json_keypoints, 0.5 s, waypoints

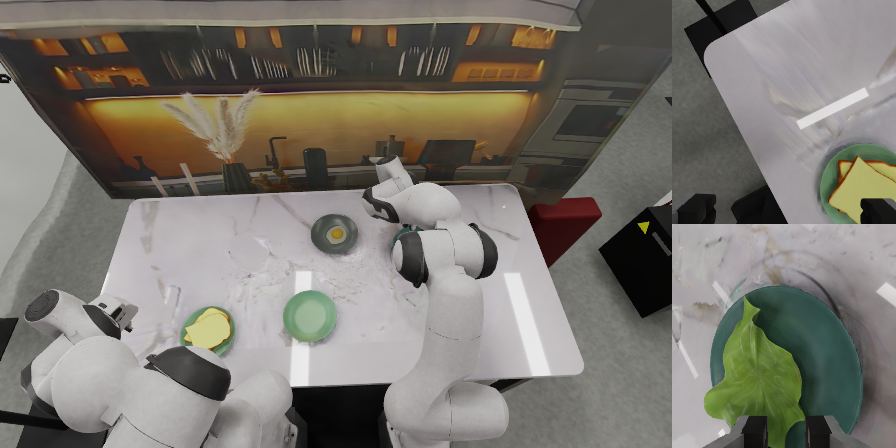R 623 -277 88, -34 -33 -88, 63 61 -47, 19. L 206 583 244, 0 0 -100, 87 -50 0, 78. Camera -94 -4 1219, 55 -1 -84, -5 -100 -2
{"right": {"points": [663.4, -238.2, 193.7, 610.4, -289.6, 97.1, 635.4, -265.4, 78.5]}, "left": {"points": [205.2, 582.6, 364.3, 248.1, 558.3, 244.4, 163.0, 606.9, 244.2]}}

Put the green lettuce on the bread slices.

{"right": {"points": [660.8, -247.0, 169.1, 608.0, -294.6, 70.3, 635.7, -269.5, 52.1]}, "left": {"points": [205.1, 582.2, 364.2, 248.2, 558.2, 244.3, 163.0, 606.7, 244.1]}}
